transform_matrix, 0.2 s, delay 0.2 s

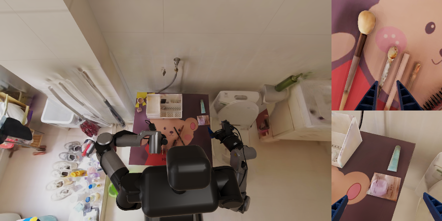R 343 -301 166, 78 25 -57, 29 -96 -2, 101. L 291 94 65, 25 0 -97, 32 -94 8, 24. Camera 36 49 1273, 37 -2 -93, -7 -100 -1
right matrix: 0.553 0.295 0.779 0.343 0.156 -0.955 0.251 -0.301 0.819 -0.017 -0.574 0.166; gripper: 0.101
left matrix: 0.913 0.321 0.251 0.291 0.331 -0.944 -0.001 0.094 0.237 0.084 -0.968 0.065; gripper: 0.024

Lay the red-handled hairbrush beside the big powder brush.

left matrix: 0.332 0.911 0.246 0.289 0.940 -0.341 -0.005 0.092 0.080 0.233 -0.969 0.064
